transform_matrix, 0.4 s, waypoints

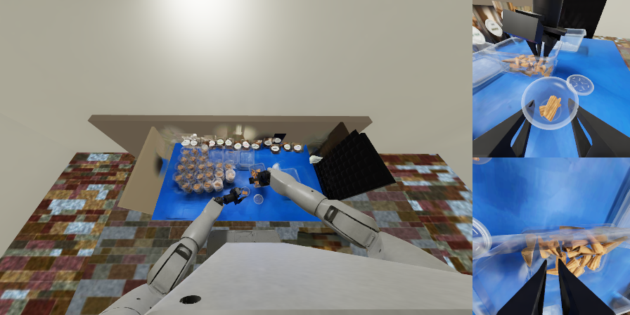R 514 -130 36, 18 11 -98, 97 18 19, 19. L 420 -5 43, 40 -85 -34, -90 -43 0, 56. Base. Camera 160 58 1001, 50 0 -86, 0 -100 0
right matrix: -0.194 0.965 0.176 0.514 0.978 0.177 0.106 -0.130 0.071 0.193 -0.979 0.036; gripper: 0.019
left matrix: 0.146 -0.905 0.400 0.420 -0.310 -0.426 -0.850 -0.005 0.939 0.000 -0.343 0.043; gripper: 0.056
base: 0.000 0.000 0.000

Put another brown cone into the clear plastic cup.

right matrix: -0.194 0.964 0.181 0.517 0.979 0.177 0.105 -0.131 0.069 0.198 -0.978 0.038; gripper: 0.020
left matrix: 0.146 -0.905 0.399 0.420 -0.310 -0.425 -0.850 -0.005 0.939 0.001 -0.343 0.043; gripper: 0.053
base: 0.000 0.000 0.001
